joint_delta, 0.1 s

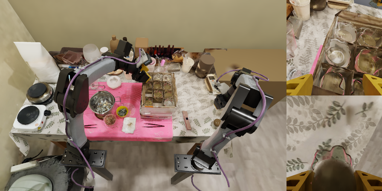R joints -28 102 70 -54 -1 -48, 294 -426 72, 9 -2 -100, 33 -94 4, 44. L joints -23 111 88 -30 43 34, 400 -20 180, 14 -81 -57, -96 -26 12, 55. Camera -171 -28 840, 55 3 -84, 5 -100 0

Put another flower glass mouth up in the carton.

R558282386572368582456 L493367378640495156499
